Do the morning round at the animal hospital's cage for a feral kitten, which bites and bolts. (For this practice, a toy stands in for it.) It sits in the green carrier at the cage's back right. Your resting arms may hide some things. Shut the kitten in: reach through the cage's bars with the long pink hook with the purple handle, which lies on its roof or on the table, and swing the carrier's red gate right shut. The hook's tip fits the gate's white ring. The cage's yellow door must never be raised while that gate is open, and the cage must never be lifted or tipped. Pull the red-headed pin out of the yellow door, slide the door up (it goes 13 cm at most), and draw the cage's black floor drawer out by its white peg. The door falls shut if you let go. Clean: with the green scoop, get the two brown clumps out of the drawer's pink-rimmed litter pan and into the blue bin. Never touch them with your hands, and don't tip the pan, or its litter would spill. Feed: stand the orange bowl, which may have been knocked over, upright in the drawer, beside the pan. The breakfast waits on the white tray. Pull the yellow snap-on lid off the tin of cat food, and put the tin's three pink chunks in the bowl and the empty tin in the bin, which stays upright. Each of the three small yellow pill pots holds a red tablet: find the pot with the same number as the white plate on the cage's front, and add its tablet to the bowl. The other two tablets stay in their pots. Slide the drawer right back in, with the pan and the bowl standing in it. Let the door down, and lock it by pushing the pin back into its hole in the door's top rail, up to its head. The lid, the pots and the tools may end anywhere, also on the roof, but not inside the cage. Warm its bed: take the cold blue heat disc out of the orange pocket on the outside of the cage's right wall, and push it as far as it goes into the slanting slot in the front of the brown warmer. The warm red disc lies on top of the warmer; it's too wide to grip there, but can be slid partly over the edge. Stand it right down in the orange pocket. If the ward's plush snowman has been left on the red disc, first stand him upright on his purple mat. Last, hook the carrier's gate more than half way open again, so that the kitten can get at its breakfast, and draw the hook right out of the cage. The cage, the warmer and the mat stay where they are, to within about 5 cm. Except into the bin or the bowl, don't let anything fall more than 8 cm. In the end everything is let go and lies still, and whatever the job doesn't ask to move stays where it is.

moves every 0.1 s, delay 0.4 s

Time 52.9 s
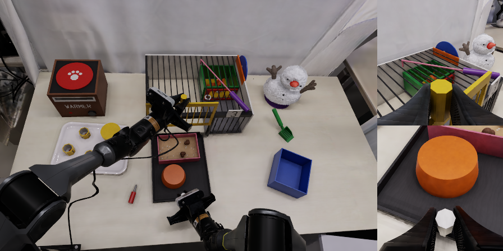C560 R515714297465565567589501546017 L512658358563516576577500436018

L501522500
L501519500
L501518500
L501517500
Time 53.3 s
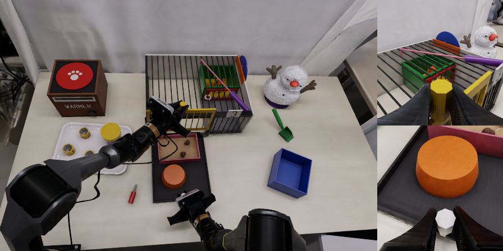C560 R515714297465565567589501546017 L512667358563516576577500436018

L501516500
L501515500
L500513500
L501511500
